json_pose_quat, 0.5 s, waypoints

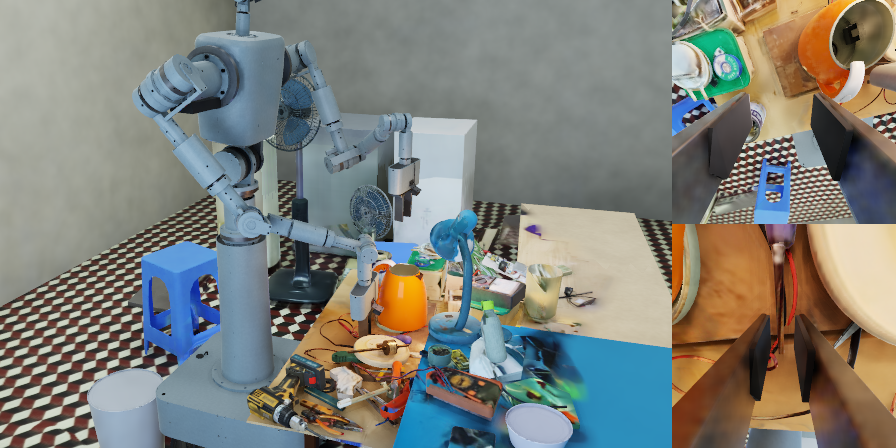R 408 -44 41, 0 8 -100, -1 -100 -8, 18. L 449 218 342, 0 1 -100, -21 -98 -1, 48. Camera 913 -1675 1017, -32 88 -34, 94 34 0
{"right": {"position": [0.408, -0.044, 0.041], "rotation": [0.042, -0.999, 0.006, 0.002], "gripper": 0.018}, "left": {"position": [0.449, 0.218, 0.342], "rotation": [0.005, -0.995, 0.105, 0.001], "gripper": 0.048}}

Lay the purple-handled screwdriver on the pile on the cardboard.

{"right": {"rotation": [0.043, -0.999, 0.007, 0.001], "gripper": 0.000}, "left": {"position": [0.447, 0.213, 0.341], "rotation": [0.003, -0.994, 0.111, 0.000]}}
